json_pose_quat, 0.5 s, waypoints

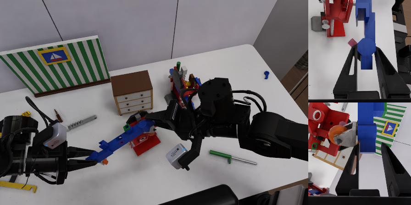R 275 -26 219, 48 75 -45, 21 40 89, 29. L 241 139 150, -6 -89 -46, -95 -8 29, 22. Camera 58 25 663, 51 -13 -85, -26 -97 0
{"right": {"position": [0.275, -0.026, 0.219], "rotation": [0.159, 0.222, 0.821, 0.501], "gripper": 0.029}, "left": {"position": [0.241, 0.139, 0.150], "rotation": [0.435, 0.676, -0.521, 0.289], "gripper": 0.022}}

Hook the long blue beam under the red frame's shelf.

{"right": {"position": [0.266, -0.039, 0.225], "rotation": [0.157, 0.224, 0.823, 0.497], "gripper": 0.028}, "left": {"position": [0.243, 0.140, 0.151], "rotation": [0.435, 0.673, -0.521, 0.294], "gripper": 0.000}}
